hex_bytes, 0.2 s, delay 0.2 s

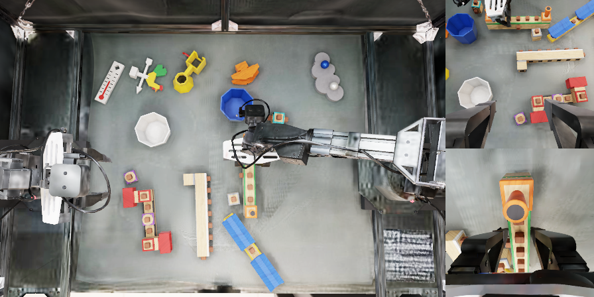R 77 819 42, -3 99 -17, 100 3 -2, 32. L -226 596 3, 57 82 0, -1 1 -100, 55. Camera 864, 1 100 10, 100 -1 0

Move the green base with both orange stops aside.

8048008057FC7FF7FAB5F80080080080080080016D
